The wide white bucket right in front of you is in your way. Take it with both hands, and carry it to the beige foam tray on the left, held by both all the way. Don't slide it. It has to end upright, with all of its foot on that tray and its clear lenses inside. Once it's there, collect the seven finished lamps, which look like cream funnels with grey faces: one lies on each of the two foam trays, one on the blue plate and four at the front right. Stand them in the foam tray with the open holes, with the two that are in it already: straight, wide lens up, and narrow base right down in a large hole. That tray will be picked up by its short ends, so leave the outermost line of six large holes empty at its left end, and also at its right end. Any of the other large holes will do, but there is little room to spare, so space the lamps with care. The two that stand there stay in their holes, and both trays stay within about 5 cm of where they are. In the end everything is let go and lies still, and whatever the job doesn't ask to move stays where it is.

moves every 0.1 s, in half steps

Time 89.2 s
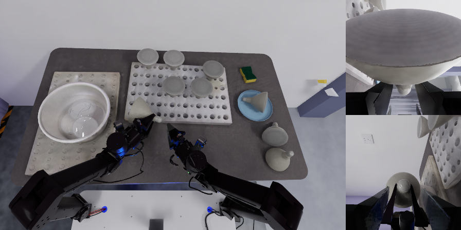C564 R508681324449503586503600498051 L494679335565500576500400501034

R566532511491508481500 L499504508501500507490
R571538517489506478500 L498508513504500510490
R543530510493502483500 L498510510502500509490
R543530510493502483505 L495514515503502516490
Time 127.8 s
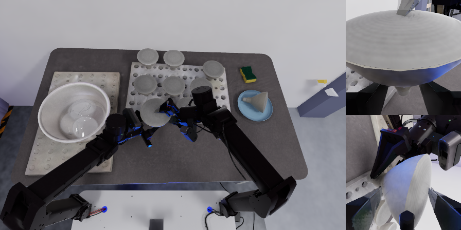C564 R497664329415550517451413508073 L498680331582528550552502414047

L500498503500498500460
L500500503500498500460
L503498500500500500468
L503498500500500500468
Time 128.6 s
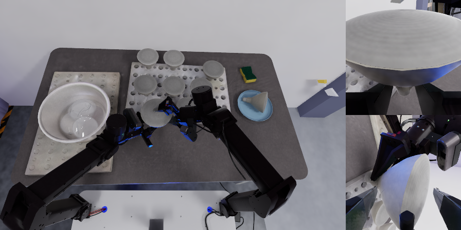C564 R497664329415549517451413508089 L498680331582528550552501415033

R503504500
R503504500
R503504500
R501504502
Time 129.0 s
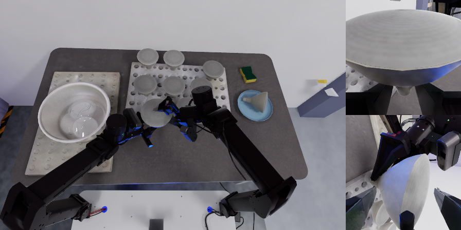C564 R497664329415549517451413508091 L498680331581528551552501415033

R517496498
R530488495
R552476492
R560466487498500501500
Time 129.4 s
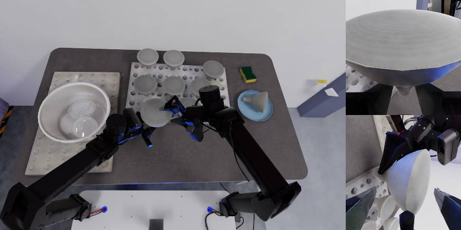C564 R504661329416551519451414510091 L498680331581528551553501415033

R558468487
R551484495486510502500 L501506507
R549500505476520503500 L501512513498496501490
R545510511469528504500 L499520517497494503490
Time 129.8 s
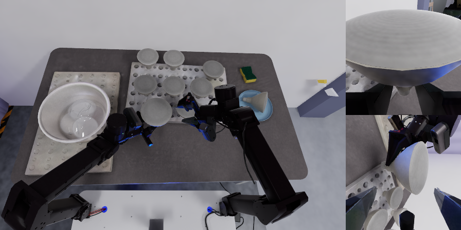C564 R515659329417552522453415523091 L498681332581529552554501416033

R539514511469530504500 L499522523497492503490
R536518514466532503500 L498530531495488504490
R539518517467532502500 L496538538494484505490
R539518517469532504500 L496542544492482507490
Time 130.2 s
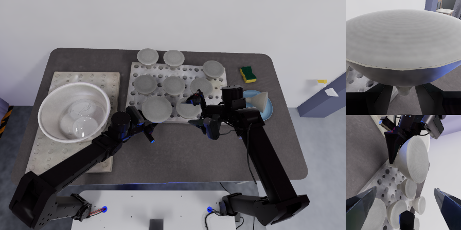C564 R522662332421555528462421548091 L497688338575534557560500420033

R539520517469534504500 L497544545491482508490
R537520518468534506495 L496546546492480507490
R537518518468534506495 L494548545492480507490
R537518518471534507500 L496548546491480508490
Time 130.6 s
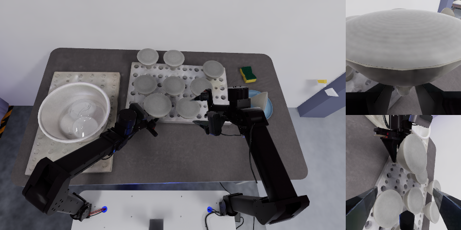C564 R530666336426559533477432570087 L497697347566540563569499428033

R539518517471534507500 L497546548494482508490
R540518518471536507500 L496548544494482508490
R537518518471536507500 L499550541492484507490
R537520518471536507500 L503548540494486505490
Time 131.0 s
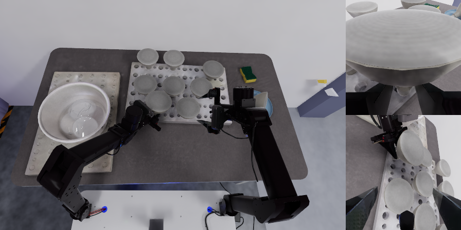C564 R537669340432562539497445584087 L497705355558546567576500435033

R537520518473536508500 L508548536495488504490
R539520517474536510500 L507540526497492503490
R537518518474536510500 L509530519498494501490
R525510513484522506500 L508516509
